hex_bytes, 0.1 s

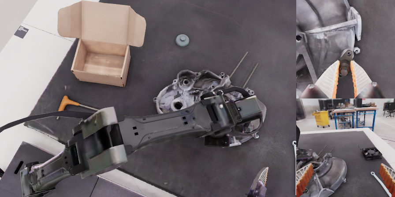R 318 554 -12, 41 8 91, 91 5 -42, 90. L 214 679 122, 32 95 -4, -10 0 -99, 16. Camera 750, 0 94 33, 100 0 0

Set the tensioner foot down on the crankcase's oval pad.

8008008008008008000008037FC7FC800800800FFF
